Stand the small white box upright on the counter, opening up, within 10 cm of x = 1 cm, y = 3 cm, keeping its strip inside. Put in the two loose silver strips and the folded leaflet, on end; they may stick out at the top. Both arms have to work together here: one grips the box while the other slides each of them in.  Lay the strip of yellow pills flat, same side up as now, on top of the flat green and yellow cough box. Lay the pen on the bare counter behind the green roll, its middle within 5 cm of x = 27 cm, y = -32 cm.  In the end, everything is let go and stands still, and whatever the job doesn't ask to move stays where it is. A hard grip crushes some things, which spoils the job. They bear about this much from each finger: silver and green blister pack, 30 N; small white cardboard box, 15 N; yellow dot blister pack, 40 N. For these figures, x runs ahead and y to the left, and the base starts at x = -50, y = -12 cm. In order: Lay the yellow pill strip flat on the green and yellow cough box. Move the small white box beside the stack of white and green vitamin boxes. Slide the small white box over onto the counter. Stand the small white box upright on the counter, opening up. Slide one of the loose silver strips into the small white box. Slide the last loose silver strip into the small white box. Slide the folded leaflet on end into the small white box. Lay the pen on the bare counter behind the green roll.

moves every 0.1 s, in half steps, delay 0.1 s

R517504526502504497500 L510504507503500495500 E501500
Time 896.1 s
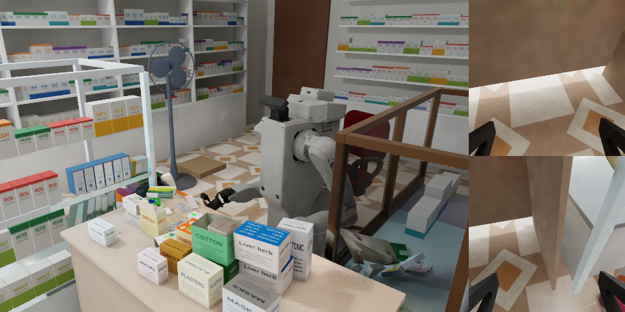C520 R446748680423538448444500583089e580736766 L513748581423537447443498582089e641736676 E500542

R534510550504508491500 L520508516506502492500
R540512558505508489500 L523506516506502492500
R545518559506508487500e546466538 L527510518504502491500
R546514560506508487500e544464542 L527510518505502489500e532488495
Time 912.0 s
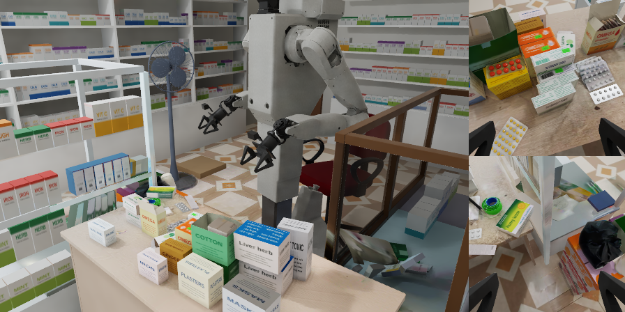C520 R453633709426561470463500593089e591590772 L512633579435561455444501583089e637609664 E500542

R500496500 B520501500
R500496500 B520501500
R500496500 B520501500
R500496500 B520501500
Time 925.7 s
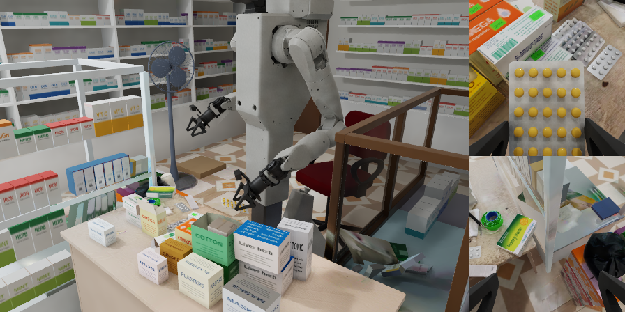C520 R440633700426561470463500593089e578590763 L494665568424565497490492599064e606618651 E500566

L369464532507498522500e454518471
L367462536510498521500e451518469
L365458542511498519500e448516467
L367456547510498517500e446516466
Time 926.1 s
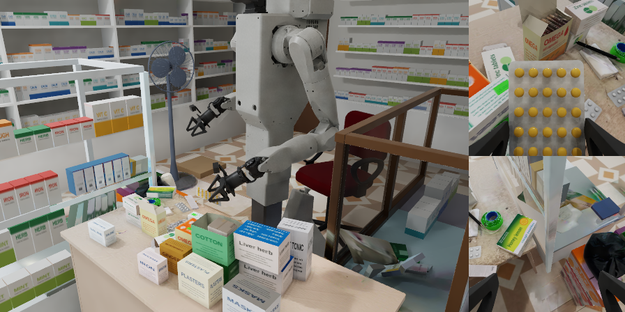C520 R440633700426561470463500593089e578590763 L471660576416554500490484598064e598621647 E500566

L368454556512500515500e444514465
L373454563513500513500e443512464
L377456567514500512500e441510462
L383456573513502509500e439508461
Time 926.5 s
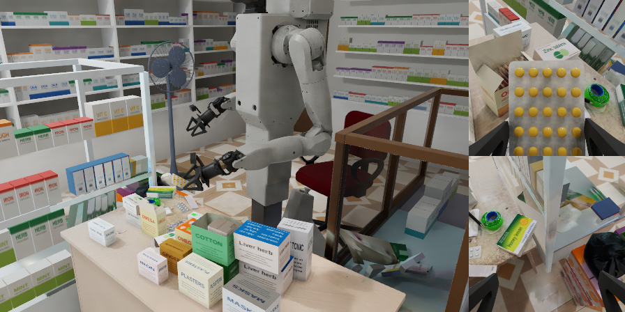C520 R440633700426561470463500593089e578590763 L445652589411545504491474596064e588625641 E500566

L391460579512504503500e438506460
L398462583512506501500e439504459
L406466589510506500500e439502459
L416474588508506496500e441500458
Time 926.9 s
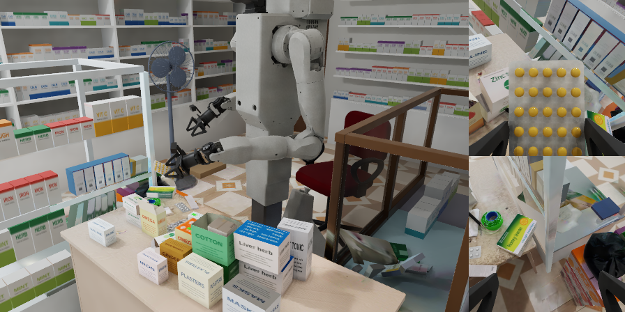C520 R440633700426561470463500593089e578590763 L424646608410542512495464593064e576626634 E500566

L427480593506508492500e441498458
L437486593504508491500e441496458
L448492591502508489500e443494459
L461500587500510486500e444492457
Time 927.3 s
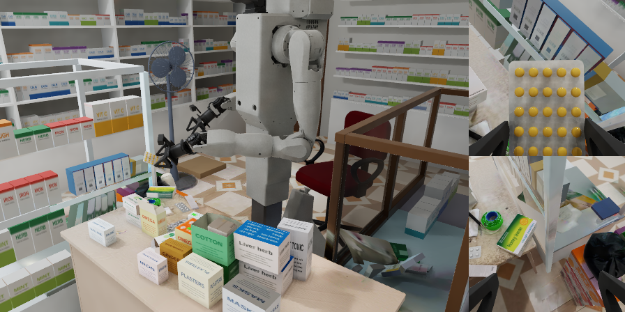C520 R440633700426561470463500593089e578590763 L410643629414547519498459591064e565626627 E500566

L470508584497510483500e446490459
L477512576492510483500e446488459
L486520568491510482500e449486458
L495524562489510481500e450484459
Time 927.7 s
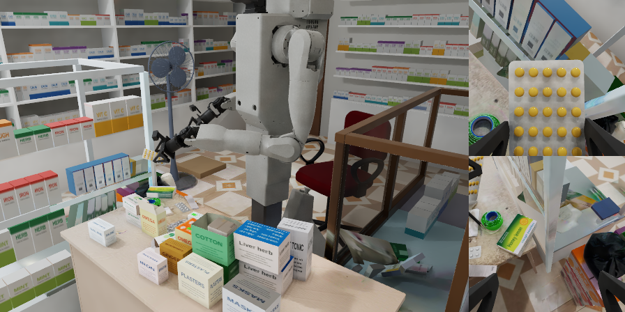C520 R440633700426561470463500593089e578590763 L406647651423559525500460592064e554625619 E500566

L502530550486508481500e453482459
L508534542483508482500e456482461
L512538532483510482500e458480462
L516540523482508480500e459480465
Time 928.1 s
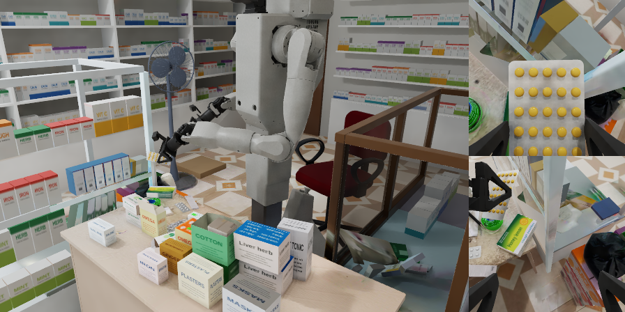C520 R440633701426561470463500593089e578590763 L408655663434571524501469595064e546622612 E500566

L518538512481506482500e461480464
L520536506480506484500e465480466
L521536497480506484500e468480469
L519536489478506485500e470480470
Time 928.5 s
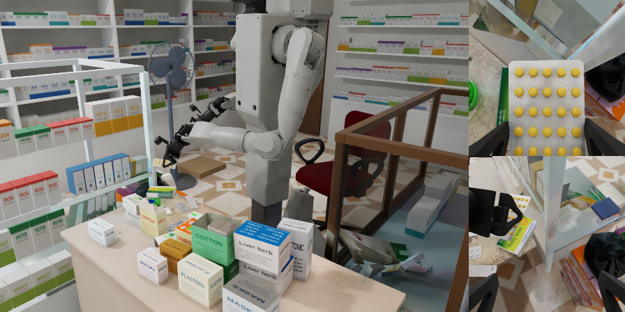C520 R440633701426561470463500593089e578590763 L414664667445582517503481598064e540619606 E500566

L518532483480504487500e473480472
L518528481482504488500e476482474
L518524481485504490500e480484477
L513520480486502493500e483484479
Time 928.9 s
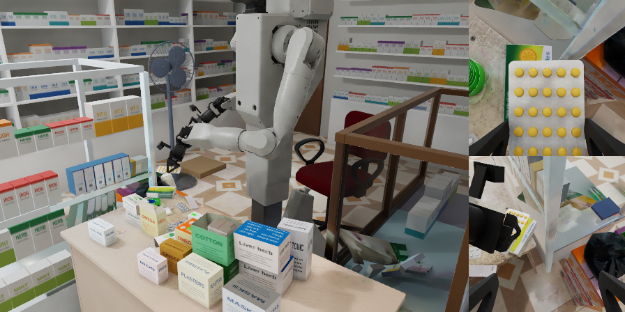C520 R440633701426561470463500593089e578590763 L418670666453587510505491599064e535617603 E500566

L512516479486502493500e485486483
L508512481489502495500e486488488
L505506486493502496500e491490492
L503502488e494492494
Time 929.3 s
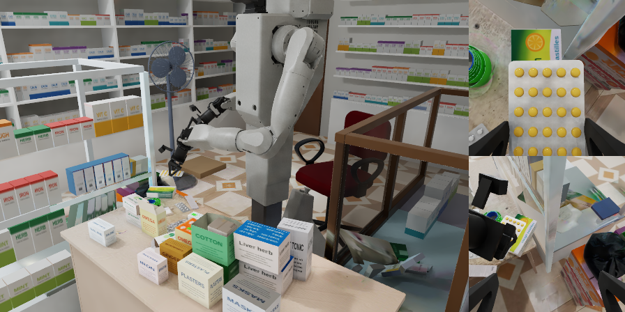C520 R440633701426561470463500593089e578590763 L421675664457590504507498600064e533615600 E500566

L500500493e498494496
L499498494
L498496496
L498496496
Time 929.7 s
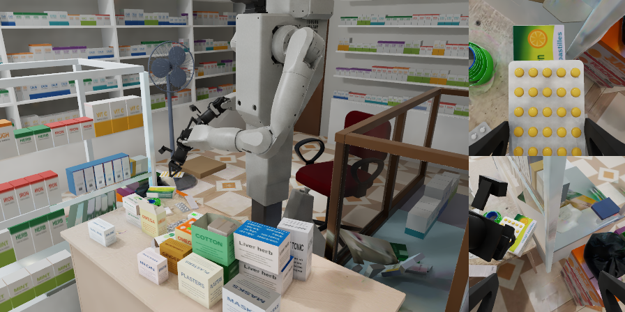C520 R440633701426561470463500593089e578590763 L421675663458591504507499600064e532615599 E500566

L498496496
L498496496
L499496497
L499496497
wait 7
L478518500
L458540501
L449550497
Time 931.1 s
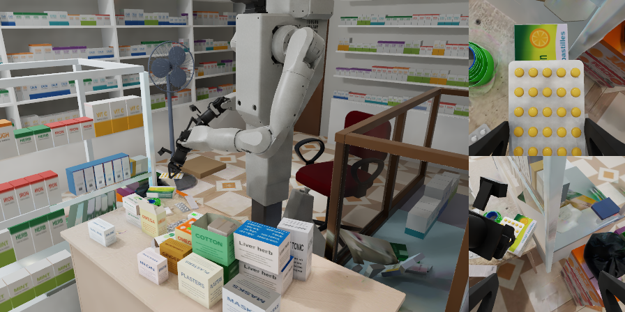C520 R440633701426561470463500593089e578590763 L419681661459591503506499600064e530614600 E500566

L462520506
L472514510e461480507
L474520509e462478506
L471522500
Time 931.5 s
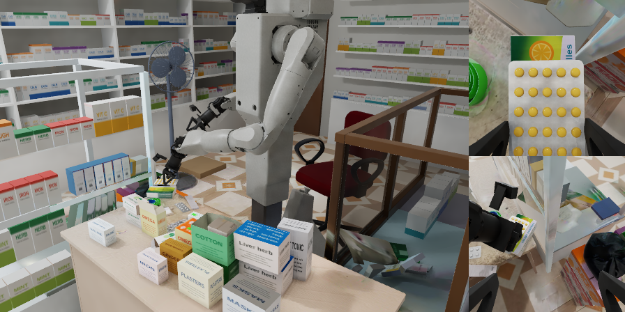C520 R440633701426561470463500593089e578590763 L413686663459591503507500600064e524612602 E500566

L471512497
L478508504
L486504507
L493504507
